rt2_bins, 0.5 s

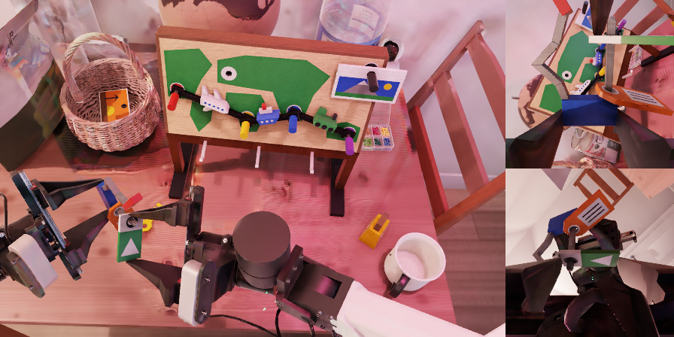R 211 136 320, 26 96 -13, -71 10 -69, 64. L 275 196 312, 64 -76 -12, -47 -26 -85, 48. Camera 0 4 849, 52 -3 -85, -1 -100 3

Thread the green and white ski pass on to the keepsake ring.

0 134 133 123 128 128 128 185 128 128 128 128 128 128 239
